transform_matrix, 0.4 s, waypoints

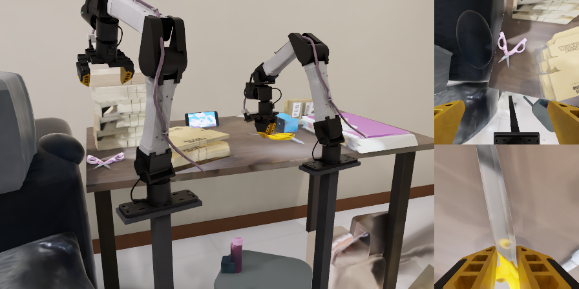R 327 -283 38, -7 -1 -100, 33 -94 -1, 20. L 270 356 303, 47 0 -89, 0 -100 0, 94. Camera -859 632 433, 83 -48 -28, -50 -86 -1
right matrix: 0.941 0.332 -0.067 0.327 0.332 -0.943 -0.011 -0.283 -0.067 -0.012 -0.998 0.038; gripper: 0.020
left matrix: 0.885 0.003 0.465 0.270 0.005 -1.000 -0.002 0.356 0.465 0.004 -0.885 0.303; gripper: 0.094

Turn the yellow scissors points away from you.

right matrix: 0.999 -0.047 -0.018 0.327 -0.047 -0.999 0.007 -0.286 -0.019 -0.007 -1.000 0.043; gripper: 0.000
left matrix: 0.885 0.003 0.466 0.270 0.005 -1.000 -0.002 0.356 0.466 0.004 -0.885 0.303
